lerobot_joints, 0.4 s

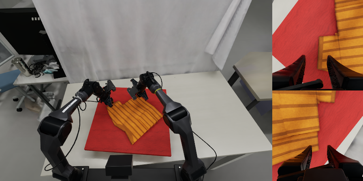R joints 27 127 -118 9 66 -104, 461 -37 157, 25 27 -93, 74 57 36, 33. L joints -18 108 -87 -10 55 45, 415 136 161, 29 -22 -93, -83 -54 -13, 46. Camera -100 -50 889, 63 1 -78, -1 -100 -3
{"right_j1.pos": 26.9, "right_j2.pos": 127.3, "right_j3.pos": -118.4, "right_j4.pos": 8.7, "right_j5.pos": 65.9, "right_j6.pos": -104.2, "right_grip.pos": 33, "left_j1.pos": -17.6, "left_j2.pos": 108.3, "left_j3.pos": -87.1, "left_j4.pos": -9.5, "left_j5.pos": 54.8, "left_j6.pos": 44.6, "left_grip.pos": 46}

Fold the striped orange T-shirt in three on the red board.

{"right_j1.pos": 27.1, "right_j2.pos": 128.3, "right_j3.pos": -119.5, "right_j4.pos": 9.4, "right_j5.pos": 66.6, "right_j6.pos": -105.5, "right_grip.pos": 33, "left_j1.pos": -18.3, "left_j2.pos": 109.4, "left_j3.pos": -88.0, "left_j4.pos": -9.9, "left_j5.pos": 55.3, "left_j6.pos": 44.6, "left_grip.pos": 46}
